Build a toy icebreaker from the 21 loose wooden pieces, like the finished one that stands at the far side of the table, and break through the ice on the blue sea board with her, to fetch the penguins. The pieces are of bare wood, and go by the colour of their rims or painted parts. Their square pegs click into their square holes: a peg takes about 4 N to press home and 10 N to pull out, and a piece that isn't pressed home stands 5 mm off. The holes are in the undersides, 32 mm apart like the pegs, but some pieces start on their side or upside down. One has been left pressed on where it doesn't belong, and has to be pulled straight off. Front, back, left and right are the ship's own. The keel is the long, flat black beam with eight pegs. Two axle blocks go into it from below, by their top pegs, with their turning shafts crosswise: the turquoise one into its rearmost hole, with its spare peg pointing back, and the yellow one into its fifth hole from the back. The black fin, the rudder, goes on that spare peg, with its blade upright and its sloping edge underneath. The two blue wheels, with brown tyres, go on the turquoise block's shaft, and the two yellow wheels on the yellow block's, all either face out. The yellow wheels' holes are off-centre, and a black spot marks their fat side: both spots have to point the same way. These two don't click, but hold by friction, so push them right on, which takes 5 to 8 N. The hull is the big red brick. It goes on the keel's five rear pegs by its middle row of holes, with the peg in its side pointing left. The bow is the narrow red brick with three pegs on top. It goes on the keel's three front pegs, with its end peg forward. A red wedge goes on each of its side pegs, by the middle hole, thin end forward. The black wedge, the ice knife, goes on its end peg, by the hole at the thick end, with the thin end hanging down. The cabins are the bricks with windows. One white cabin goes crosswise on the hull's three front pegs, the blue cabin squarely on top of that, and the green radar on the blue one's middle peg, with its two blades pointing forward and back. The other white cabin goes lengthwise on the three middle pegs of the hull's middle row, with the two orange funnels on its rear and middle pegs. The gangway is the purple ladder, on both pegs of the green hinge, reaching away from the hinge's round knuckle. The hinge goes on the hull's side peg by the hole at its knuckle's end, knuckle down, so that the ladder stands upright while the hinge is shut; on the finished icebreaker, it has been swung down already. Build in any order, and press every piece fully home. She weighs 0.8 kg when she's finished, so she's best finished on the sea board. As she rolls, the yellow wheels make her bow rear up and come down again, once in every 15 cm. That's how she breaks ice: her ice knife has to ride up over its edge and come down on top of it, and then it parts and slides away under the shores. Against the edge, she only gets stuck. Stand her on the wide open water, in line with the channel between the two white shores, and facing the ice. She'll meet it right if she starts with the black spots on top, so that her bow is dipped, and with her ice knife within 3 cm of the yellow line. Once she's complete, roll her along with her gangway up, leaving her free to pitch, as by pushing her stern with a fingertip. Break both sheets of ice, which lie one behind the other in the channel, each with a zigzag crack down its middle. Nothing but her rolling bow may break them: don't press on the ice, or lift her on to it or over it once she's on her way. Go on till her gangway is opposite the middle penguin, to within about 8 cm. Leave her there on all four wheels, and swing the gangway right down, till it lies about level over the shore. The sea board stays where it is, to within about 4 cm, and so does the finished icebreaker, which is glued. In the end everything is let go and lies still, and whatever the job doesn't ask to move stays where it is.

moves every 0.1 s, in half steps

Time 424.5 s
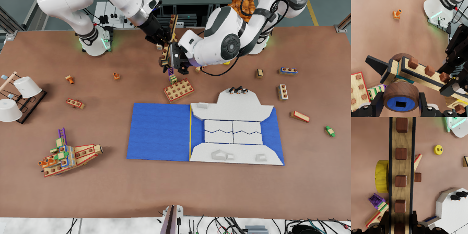C570 R487664401550587504586452481032e368566471 L494665382452574547493443582051e599571435

L506502501
L506504503
L506504503
L504502503
hold
hold
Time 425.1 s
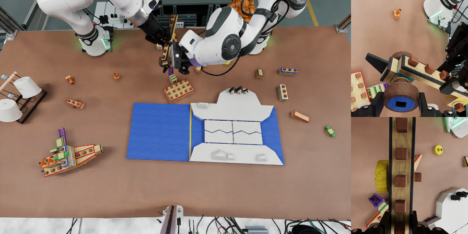C570 R487664401550587504586452482032e368566471 L494666382452574547493443582051e599571435

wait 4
L498506498
L495508495
L492510497
L488512496
L486512498
L482514498
L478516499
L476516499
L476516499
L476516497
L478516495
L478516495
L480516495
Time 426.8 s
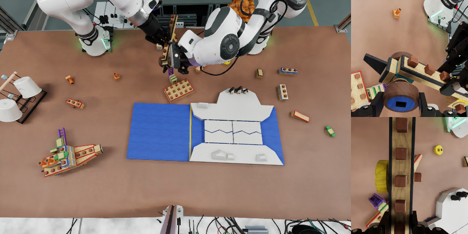C570 R487665402549587504586452481032e368566471 L494667383452574547493443582051e599571435

L482510496
R502496498 L487506494
R504492497 L489502492
R506490497 L491500493
R508488497 L491498495
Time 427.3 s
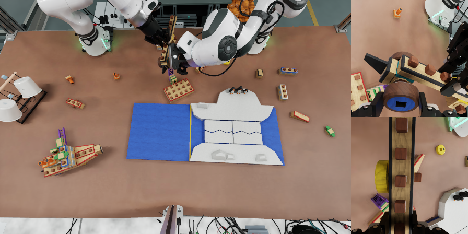C570 R486666402549587504586453481032e368566471 L492668383452574547492443582051e598571435

R508488499 L493498495
R510488499 L494498497
R510488499 L496498499
R510488499 L496500499
R510490501 L496500499
R510490501 L496500499
R510490501 L496500499
R510490501
R510490501
R510490501
R510490501
R510490501
R510490501 L504496499
R510490501 L510492497
R510490501 L517490496
R510490501 L523488495
R506496501 L527488497
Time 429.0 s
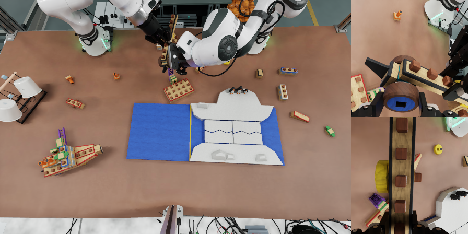C570 R487664401550587503586452481032e368566471 L492667382451574547493443582051e598572435

R502504502 L531492496
R500504502 L537490495
R500504502 L541486493
R500504502 L543486494
R500506502 L541488495
R499506504 L539490495
R497508504 L539492495
R497508504 L539492495
R497508504 L539492495
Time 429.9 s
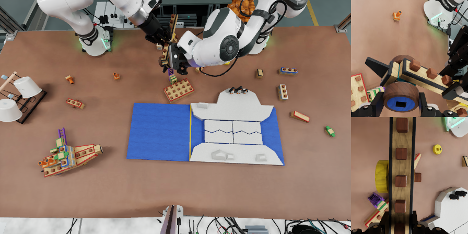C570 R487663401550587503586451482032e368566471 L493666381451573547493443582051e599571435

R497508504 L537492497
R497508504 L533494498
R497508504 L524498503
R495508495 L510496515
R493506491 L499496522
